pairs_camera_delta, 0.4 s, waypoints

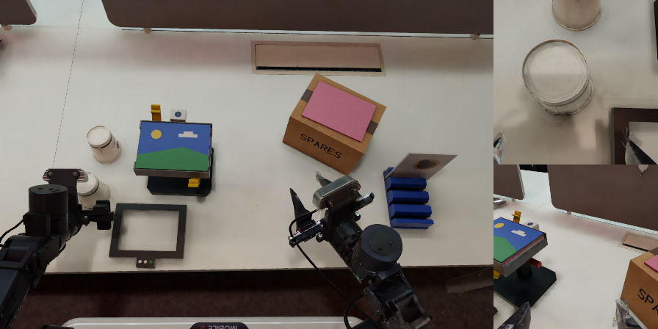R 112 42 754, -49 -70 52, 87 -43 24, 57. L -354 84 888, -7 -22 97, 100 1 7, 81. Camera 957, 6 -41 -91

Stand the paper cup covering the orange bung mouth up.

R: position x=+0 y=+0 z=+0 rotation rx=+0.0 ry=-0.1 rz=+0.0 grip=+1 | L: position x=-5 y=-19 z=-3 rotation rx=+2.7 ry=+1.1 rz=+0.8 grip=+1
